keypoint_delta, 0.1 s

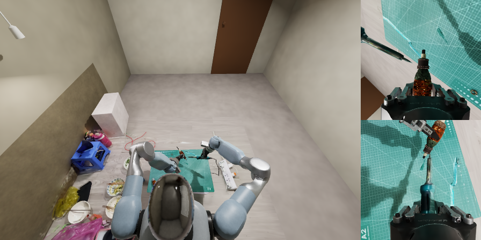R 170 1184 585, -28 96 5, 20 0 98, 29. L -7 1232 641, 33 64 70, -79 59 -17, 37. Camera 1360, -2 75 67, 100 2 0

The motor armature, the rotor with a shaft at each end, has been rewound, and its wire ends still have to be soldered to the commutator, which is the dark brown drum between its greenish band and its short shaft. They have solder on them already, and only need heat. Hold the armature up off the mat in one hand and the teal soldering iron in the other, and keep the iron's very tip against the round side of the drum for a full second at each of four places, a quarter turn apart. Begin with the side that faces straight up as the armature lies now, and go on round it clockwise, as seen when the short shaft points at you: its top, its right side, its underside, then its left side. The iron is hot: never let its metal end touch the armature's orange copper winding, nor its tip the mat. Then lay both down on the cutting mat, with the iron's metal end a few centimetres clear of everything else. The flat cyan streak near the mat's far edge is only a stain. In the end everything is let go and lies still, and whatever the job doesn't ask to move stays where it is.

R500502498508499527496499470 L500500500527478507469521495
